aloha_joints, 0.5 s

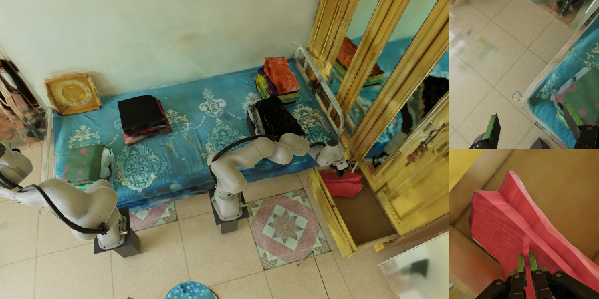R joints -66 87 -36 -52 20 151 56, 16 -1182 328, -30 -36 -88, -72 70 -4, 9. L joints 38 -55 16 -148 15 124 -3, 210 691 892, 32 38 -87, 77 -64 0, 88. Camera -715 -168 2207, 51 -12 -85, -23 -97 0
[0.667, -0.957, 0.282, -2.585, 0.267, 2.167, -0.045, 1.00, -1.156, 1.526, -0.621, -0.910, 0.345, 2.630, 0.975, 0.11]

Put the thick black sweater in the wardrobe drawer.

[0.667, -0.957, 0.282, -2.585, 0.267, 2.167, -0.045, 1.00, -1.150, 1.546, -0.610, -0.908, 0.353, 2.659, 0.991, 0.00]
